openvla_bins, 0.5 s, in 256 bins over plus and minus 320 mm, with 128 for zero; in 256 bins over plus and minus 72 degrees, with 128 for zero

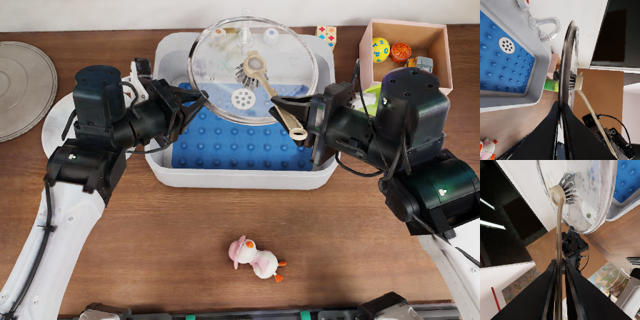R 55 -77 564, -79 -38 48, -9 85 52, 14. L -66 -104 667, 72 -42 55, 30 -52 -80, 6. Camera 894, 1 -36 -93

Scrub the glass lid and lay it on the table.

116 128 137 126 129 130 0 128 128 128 128 128 128 0
